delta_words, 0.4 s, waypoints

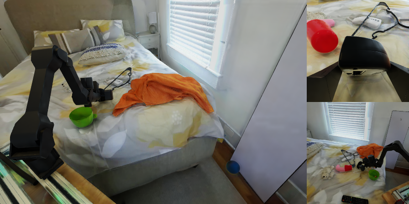R -369 485 787, -3 48 88, 100 0 4, 66. Camera 535, -5 58 81, 100 8 0

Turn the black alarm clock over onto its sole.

R right 1 down 12 near 14 tipnear 5 close 3
